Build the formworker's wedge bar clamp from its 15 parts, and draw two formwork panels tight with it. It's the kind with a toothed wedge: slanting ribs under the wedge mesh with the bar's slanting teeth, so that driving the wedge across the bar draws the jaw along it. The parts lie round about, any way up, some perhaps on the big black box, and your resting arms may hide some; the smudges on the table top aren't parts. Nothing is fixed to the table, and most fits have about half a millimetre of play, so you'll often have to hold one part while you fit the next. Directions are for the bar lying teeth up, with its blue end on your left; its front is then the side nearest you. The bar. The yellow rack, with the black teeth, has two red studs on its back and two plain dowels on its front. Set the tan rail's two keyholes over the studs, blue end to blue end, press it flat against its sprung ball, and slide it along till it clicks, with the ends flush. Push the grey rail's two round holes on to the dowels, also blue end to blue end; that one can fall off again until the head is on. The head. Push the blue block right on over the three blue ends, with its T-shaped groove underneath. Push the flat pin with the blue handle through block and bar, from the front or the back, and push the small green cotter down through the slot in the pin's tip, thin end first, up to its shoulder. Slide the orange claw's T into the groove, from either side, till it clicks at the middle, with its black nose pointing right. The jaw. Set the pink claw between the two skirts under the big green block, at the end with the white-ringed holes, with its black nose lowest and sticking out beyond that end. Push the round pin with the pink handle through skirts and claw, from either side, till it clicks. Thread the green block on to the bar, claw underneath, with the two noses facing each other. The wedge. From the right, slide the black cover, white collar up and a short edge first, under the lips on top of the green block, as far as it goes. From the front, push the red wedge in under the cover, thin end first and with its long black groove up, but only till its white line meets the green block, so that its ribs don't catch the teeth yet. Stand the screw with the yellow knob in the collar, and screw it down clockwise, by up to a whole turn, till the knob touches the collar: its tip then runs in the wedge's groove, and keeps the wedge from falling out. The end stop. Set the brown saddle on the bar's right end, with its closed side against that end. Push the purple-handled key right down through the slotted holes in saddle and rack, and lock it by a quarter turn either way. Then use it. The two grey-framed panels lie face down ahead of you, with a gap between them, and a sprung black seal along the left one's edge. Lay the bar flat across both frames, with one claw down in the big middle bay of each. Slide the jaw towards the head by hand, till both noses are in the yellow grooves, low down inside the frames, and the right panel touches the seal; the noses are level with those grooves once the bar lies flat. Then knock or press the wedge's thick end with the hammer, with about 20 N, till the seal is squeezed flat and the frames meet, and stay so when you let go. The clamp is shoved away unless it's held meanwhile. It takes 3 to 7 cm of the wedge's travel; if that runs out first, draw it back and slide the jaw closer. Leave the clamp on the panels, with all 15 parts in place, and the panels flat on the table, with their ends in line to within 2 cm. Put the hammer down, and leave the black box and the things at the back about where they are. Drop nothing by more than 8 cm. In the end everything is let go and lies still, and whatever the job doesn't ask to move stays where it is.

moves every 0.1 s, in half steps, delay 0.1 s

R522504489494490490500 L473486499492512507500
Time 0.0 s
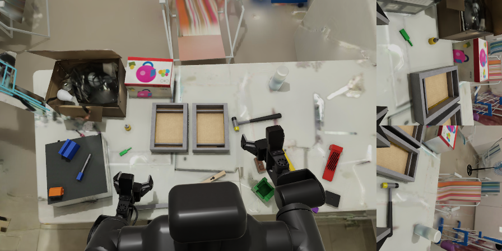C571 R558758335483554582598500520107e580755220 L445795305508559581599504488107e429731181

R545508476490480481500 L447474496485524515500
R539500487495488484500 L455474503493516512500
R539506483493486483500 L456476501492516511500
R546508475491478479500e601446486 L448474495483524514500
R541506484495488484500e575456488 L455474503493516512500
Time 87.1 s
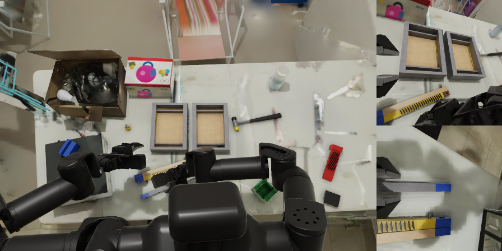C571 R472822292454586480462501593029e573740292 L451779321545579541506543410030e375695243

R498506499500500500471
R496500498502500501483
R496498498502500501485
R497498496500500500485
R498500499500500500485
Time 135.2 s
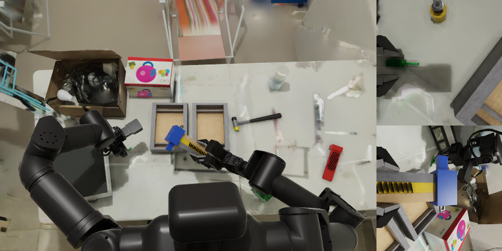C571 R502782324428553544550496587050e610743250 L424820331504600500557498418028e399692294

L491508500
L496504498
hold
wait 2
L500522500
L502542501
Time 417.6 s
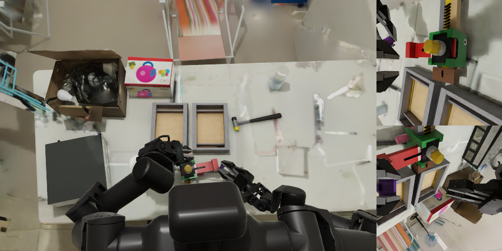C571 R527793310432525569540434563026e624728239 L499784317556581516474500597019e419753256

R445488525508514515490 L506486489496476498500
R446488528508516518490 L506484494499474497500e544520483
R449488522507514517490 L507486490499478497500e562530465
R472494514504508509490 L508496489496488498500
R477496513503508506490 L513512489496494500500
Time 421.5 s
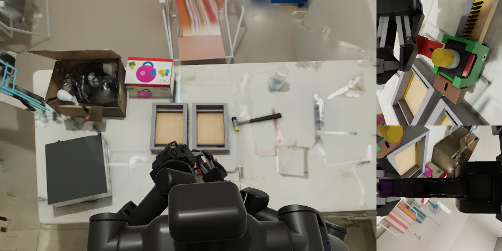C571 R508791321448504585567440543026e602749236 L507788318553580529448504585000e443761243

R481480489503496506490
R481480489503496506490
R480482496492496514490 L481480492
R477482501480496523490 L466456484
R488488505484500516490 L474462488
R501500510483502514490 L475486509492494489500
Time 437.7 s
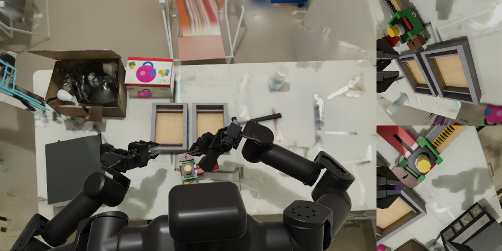C571 R499789322441581497431452554008e604735279 L468774322553575540508449585019e390731231

R487500502512472477493
R488502500512472477493
R488502500511470476493
R488500500511470476493
R487500502512472477493
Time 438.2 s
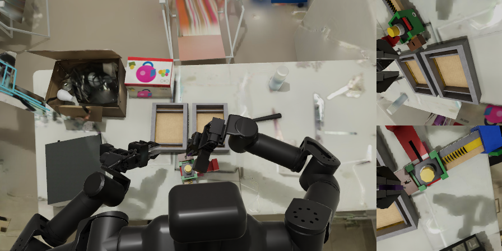C571 R497790322462592492411466529008e595733290 L468774322553575540508449585019e390731231

R488502500510472478493
R488502500510470478493
R489502503511470476493
R489502503511472476493
R489502503512472477493
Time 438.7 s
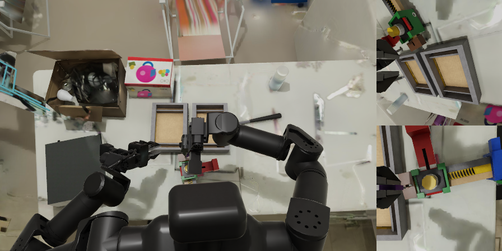C571 R495792322485599494401485501008e583729299 L468774322553575540508449585019e390731231

R490510501511474479493
R491516500508476481493
R496522500504486489493
R498522504
R502520501
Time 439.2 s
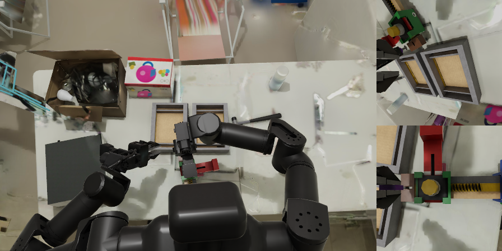C571 R493795322501600499401501483008e573727303 L468774322553575540508449585019e390731231

R501518498
R499516497e497492505
R499514497e496492507
R499512502
R499512502
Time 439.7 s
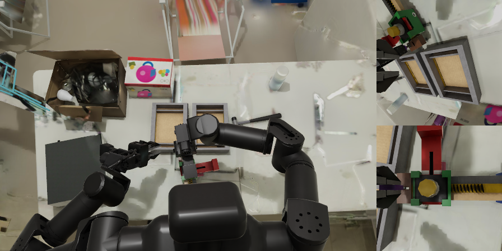C571 R493799322501600499402501483008e572726304 L468774322553575540508449585019e390731231

R498508499
R499504497
R499502497
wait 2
R499508502502500501493
R498512504
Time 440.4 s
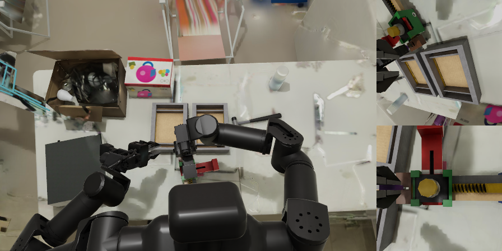C571 R493801322501600500402501483008e572727304 L468774322553575540508449585019e390731231

R500512500
R498508499
R499506497
R500504496
R500504496
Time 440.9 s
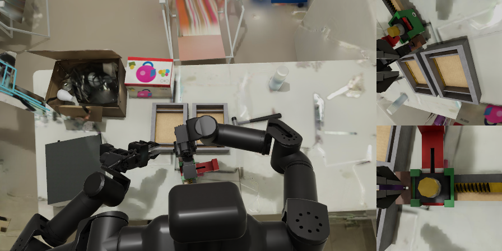C571 R493803323500600501401501483008e571727304 L468774322553575540508449585019e390731231

R501504494
R502504492
R502504492
R502504492
R503506490
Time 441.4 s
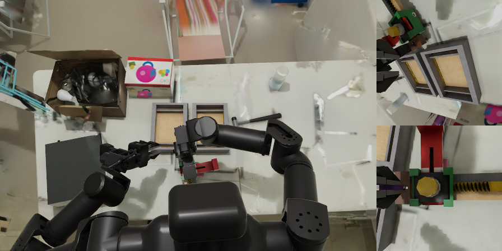C571 R492803322500600501401500483008e571727303 L468774322553575540508449585019e390731231

R504506493
R504508493
R504510493
R504512493
R504510493
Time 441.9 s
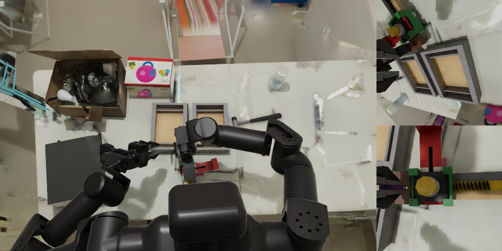C571 R492803322500600501401500483008e571728303 L468774322553575540508449585019e390731231

R505508491
R505508491
R505508491
R505508491
R505508491
R505508491
R505508491
R505508491
R505508491
R505508491
R505508491
R504506493
R504506493
R504506493
R504506493
R504506493
R504506493
R504506493
R504506493
R504506493
R504506493
R503502495
R503496495
R502492496
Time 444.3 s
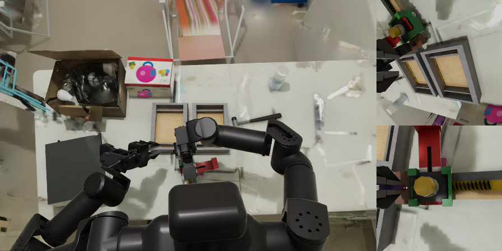C571 R492803322500600501401500483008e571728303 L468774322553575540508449585019e390731231

R502490501
R503488504
R501486507
R498488508
R499492506
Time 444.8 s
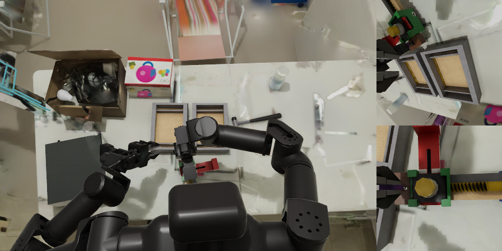C571 R493802321501600500402501483008e572727303 L468774322553575540508449585019e390731231

R499494506
R499494506
R499494506
R499494506
R499494506
R499494506
R500496504
hold
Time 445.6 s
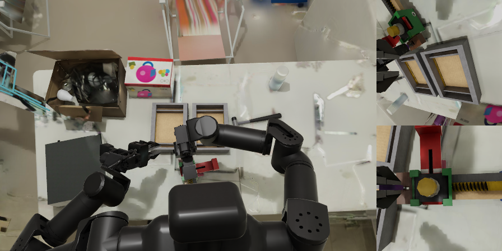C571 R493801322501600500402501483008e572727304 L468774322553575540508449585019e390731231

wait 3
R498506499502496501493
R497510501502494501493
R498512499
R498508499
R497506496
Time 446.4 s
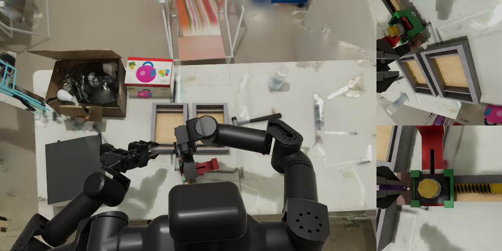C571 R493802322500600501402500481008e572727304 L468774322553575540508449585019e390731231

R497506496
R498506495
R499506493
R500506491
R500506491
R502504492
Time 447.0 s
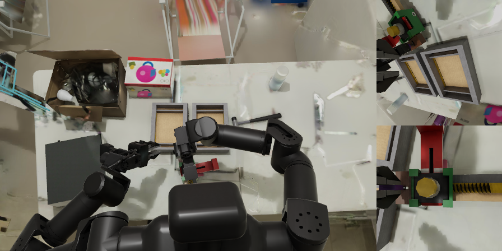C571 R492803322500600501402500480008e571727304 L468774322553575540508449585019e390731231

R502504492
R502504492
R501506494
R500506496
R500508496
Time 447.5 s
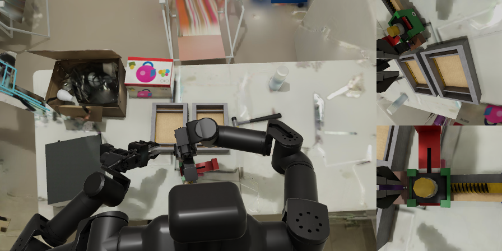C571 R493803321500600501402500480008e572727303 L468774322553575540508449585019e390731231

R500508496
R500508496
R500508496
R500506496
R500504496
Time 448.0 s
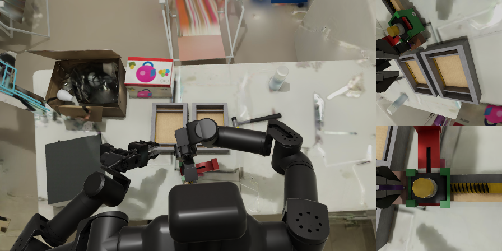C571 R493804321500600501402500480008e572728303 L468774322553575540508449585019e390731231

R499504497
R499504497
R500504496
R498504495
R498504495
R500504496
R499504497
R497504496
R498504495
R498504495
R499504497498498499505
R498504499
hold
R499504502
R498504499
R498506499
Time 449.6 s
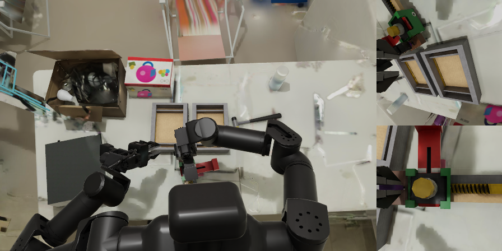C571 R493804321500600501402500480008e571728303 L468774322553575540508449585019e390731231

R499508497
R499508497
R499510497
R499516497
R499516497
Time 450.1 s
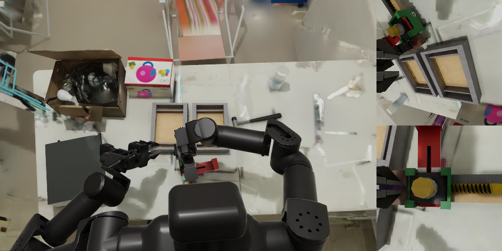C571 R493805321500600501402500480008e571728303 L468774322553575540508449585019e390731231

R499516497
R499512497
R499512497
R499508497
R499504497
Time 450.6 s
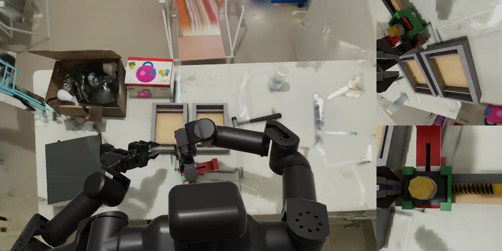C571 R493808322500600501402500480008e570728303 L468774322553575540508449585019e390731231

R499504497
R499504497
R499504497
R500502496
R500502496
R499502497
R499504497
R501504498
R501502498
R500502496
R502502496
R501502498498470499500
R500502500498440499500
R503502504501430498500
R505502507501430498500
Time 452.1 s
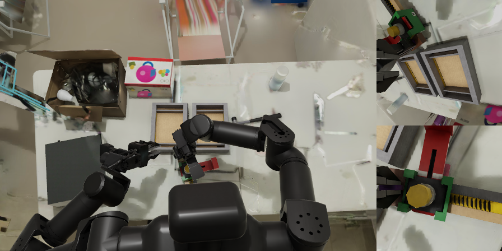C571 R492808321499600500412499453008e565724306 L468774322553575540508449585019e390731231

R506502510501430498500
R506500510501430498500
R506498510502430496500
R504498509503430499500
R501496507503428499500
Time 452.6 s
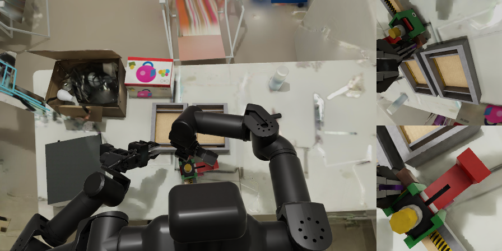C571 R493809322499600499460498408008e554714311 L468774322553575540508449585019e390731231

R502496505503428499500
R502496505503428499500
R504498509503428499500
R503500504500458500500
R506500501501488498500
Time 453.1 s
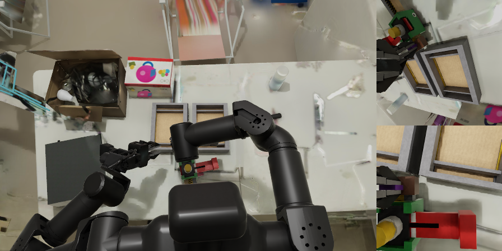C571 R492808323499600499521499402008e551704314 L468774322553575540508449585019e390731231

hold
hold
hold
hold
R500500500500500500515
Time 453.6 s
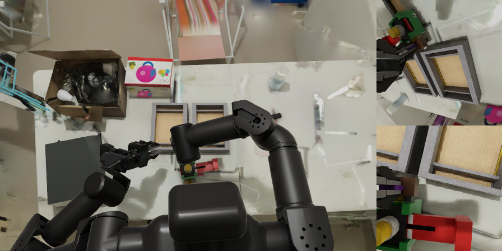C571 R493808323499600499523499403008e551703314 L468774322553575540508449585019e390731231

R500500500500500500515
R500500500500500500511
hold
hold
hold
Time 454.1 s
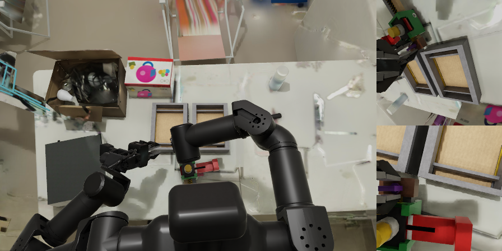C571 R493808323499600499523499403022e551703314 L468774322553575540508449585019e390731231

hold
R500468500
R501436498
R498440483500504513500
R501464464497506521500e576516503
R506482455494506519500e573530496
R499492456493506517540
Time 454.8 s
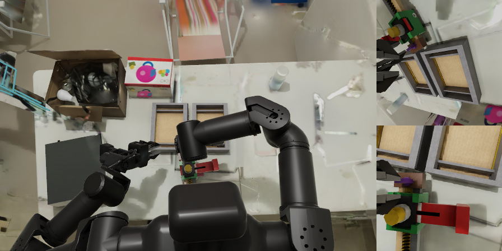C571 R494798319491600498521500402022e561701315 L468774322553575540508449585019e390731231

R500496466494504515540
R501498473496504511540
R503500479497504510532
R500500479498502508521
R501500485499502506510
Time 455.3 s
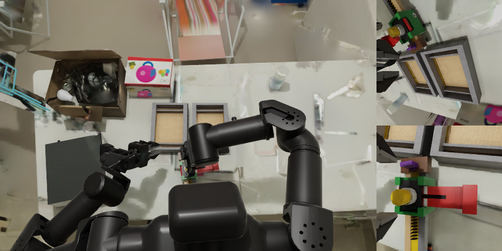C571 R494798312480598496518500402079e570705314 L468774322553575540508449585019e390731231

R500498484497502505500
R500500487497502505500
R499500486498502508500
R500500491
hold
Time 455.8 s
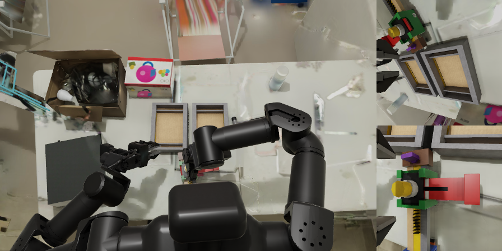C571 R494798308475597495516499401085e574707313 L468774322553575540508449585019e390731231

hold
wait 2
R498528499
R498560499
R505554491
R505538491
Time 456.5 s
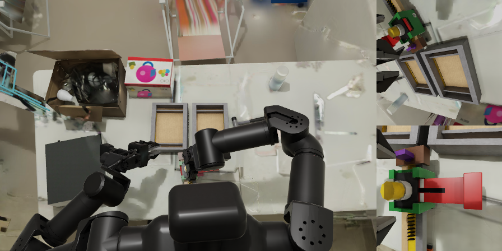C571 R494804308474596496516500401085e574710312 L468774322553575540508449585019e390731231

R499534497
R500536496
R500534496
R500520496501500498460
R502508496501500498460
